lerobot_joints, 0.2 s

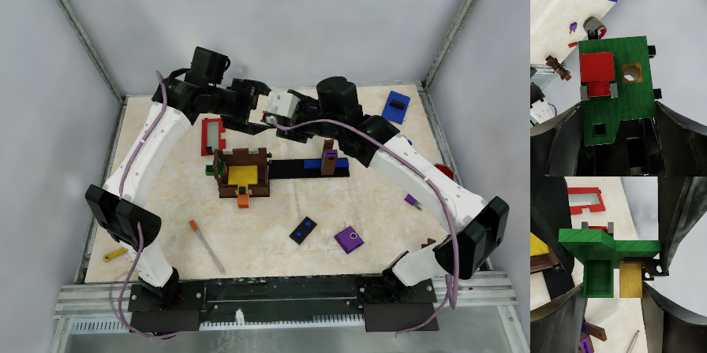R joints 39 81 83 -27 -11 -46, 344 -30 329, 59 70 -40, 76 -30 58, 52. L joints -28 100 114 -60 28 -99, 343 3 352, 33 -70 -63, 73 -23 65, 65. Camera -194 7 963, 51 2 -86, -2 -100 -4
{"right_j1.pos": 38.6, "right_j2.pos": 81.0, "right_j3.pos": 83.1, "right_j4.pos": -26.7, "right_j5.pos": -10.6, "right_j6.pos": -45.6, "right_grip.pos": 57, "left_j1.pos": -28.1, "left_j2.pos": 99.7, "left_j3.pos": 113.8, "left_j4.pos": -59.8, "left_j5.pos": 27.8, "left_j6.pos": -98.8, "left_grip.pos": 72}

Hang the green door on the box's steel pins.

{"right_j1.pos": 38.7, "right_j2.pos": 81.0, "right_j3.pos": 83.1, "right_j4.pos": -26.8, "right_j5.pos": -10.7, "right_j6.pos": -45.6, "right_grip.pos": 12, "left_j1.pos": -27.9, "left_j2.pos": 99.8, "left_j3.pos": 113.9, "left_j4.pos": -59.4, "left_j5.pos": 28.2, "left_j6.pos": -98.4, "left_grip.pos": 99}
